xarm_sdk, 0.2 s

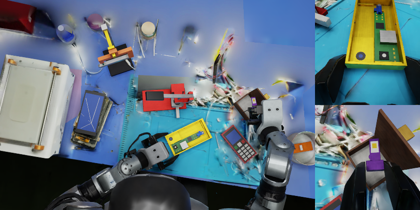R 265 -281 76, 67 7 -74, 9 -100 -1, 20. L 153 -38 11, 40 -77 -50, -88 -47 1, 68. Camera 159 8 873, 14 0 -99, 4 -100 1
right.set_servo_cartesian([265.4, -280.8, 75.7, -179.0, -42.2, 4.6])
right.set_gripper_position(203)
left.set_servo_cartesian([153.2, -38.3, 10.9, 178.5, -60.0, -60.5])
left.set_gripper_position(707)

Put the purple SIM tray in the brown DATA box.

right.set_servo_cartesian([266.6, -280.9, 76.0, -179.4, -42.5, 4.8])
right.set_gripper_position(35)
left.set_servo_cartesian([153.2, -38.3, 10.9, 178.6, -60.0, -60.5])
left.set_gripper_position(544)
